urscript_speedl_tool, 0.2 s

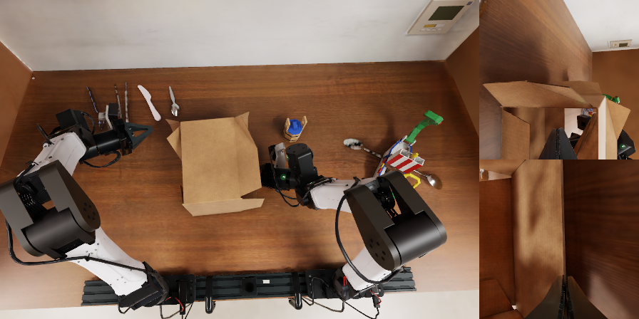R 39 761 248, -79 55 27, 59 81 6, 3. L -261 662 352, 80 33 50, 35 -93 5, 0. Camera 793, 0 93 36, 100 0 0

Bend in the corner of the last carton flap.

speedl(in_tool([0.000, 0.000, 0.000, 0.00, 0.00, 0.00]), a=5) # right
rq_move(255) # right
speedl(in_tool([0.053, 0.021, 0.012, -0.08, 0.08, 0.00]), a=5) # left
rq_move(255) # left
